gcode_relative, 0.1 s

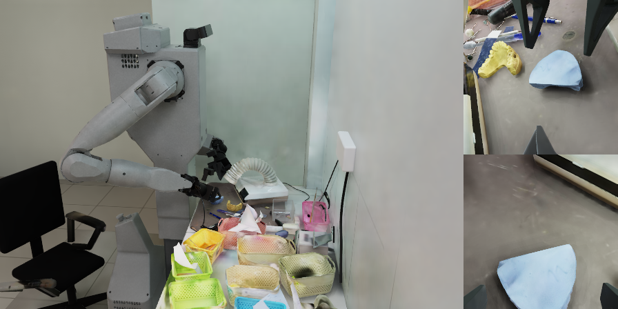R 184 -72 45, 43 71 -56, 85 -52 0, 74. L 200 54 77, 13 -90 -42, -92 5 -38, 0. Camera 461 -1812 883, -10 93 -34, 99 11 0

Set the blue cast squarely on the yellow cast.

T1 G91 G1 X-0.1 Y3.3 Z-5.5 A0.4 B0.3 C-0.2 S75.2
